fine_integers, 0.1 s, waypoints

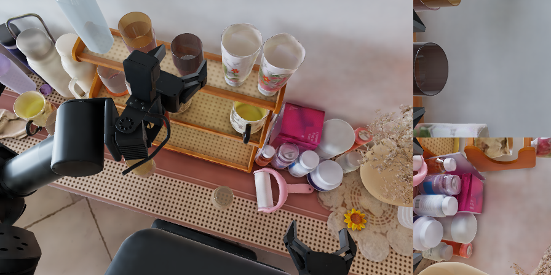R 256 -222 179, 95 16 -27, 17 -99 0, 104. L 470 164 344, 98 -8 -17, -9 -100 -1, 86. Camera 166 14 814, 30 10 -95, 32 -95 0
25610,-22248,17894,-24233,-2080,-18281,10392,46998,16384,34438,23597,-1113,19974,8589

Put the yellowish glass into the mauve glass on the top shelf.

25682,-22227,17811,-24252,-2087,-18297,10516,43256,17623,32934,23739,-1864,19207,8642
